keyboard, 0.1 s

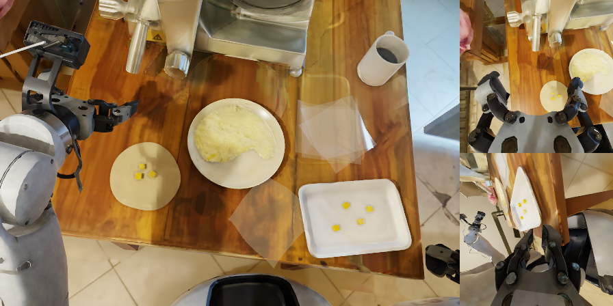R 464 651 63, -63 57 52, 51 81 -28, 16. L -161 513 293, 17 60 78, 97 2 -23, 120. Camera 698, 10 93 36, 99 -11 0

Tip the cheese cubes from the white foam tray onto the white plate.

R> a3 f5 w3 k1 e1 j1 x1
